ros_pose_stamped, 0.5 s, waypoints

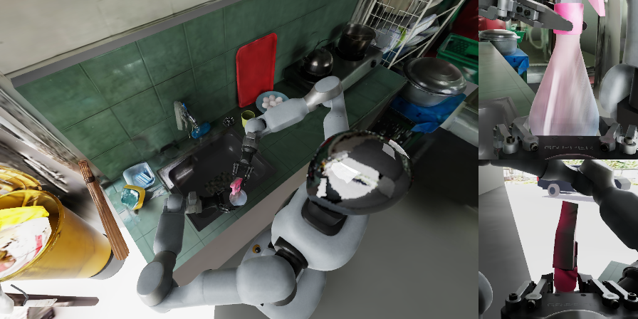R 301 -1 203, -31 92 -26, 95 32 0, 30. L 295 -13 90, -62 -76 -21, -78 63 2, 81. Camera 57 308 1064, 32 -43 -85, -80 -60 0
right_pose: {position: {x: 0.3009, y: -0.0014, z: 0.2031}, orientation: {x: -0.464, y: -0.643, z: -0.356, w: 0.494}}
right_gripper: {position: 0.0296}
left_pose: {position: {x: 0.2948, y: -0.0126, z: 0.0897}, orientation: {x: 0.340, y: -0.700, z: 0.265, w: 0.569}}
left_gripper: {position: 0.0811}

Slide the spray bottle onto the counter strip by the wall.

right_pose: {position: {x: 0.3012, y: -0.0017, z: 0.2032}, orientation: {x: -0.464, y: -0.643, z: -0.356, w: 0.494}}
right_gripper: {position: 0.0001}
left_pose: {position: {x: 0.2949, y: -0.0130, z: 0.0902}, orientation: {x: 0.340, y: -0.700, z: 0.265, w: 0.569}}
left_gripper: {position: 0.1013}
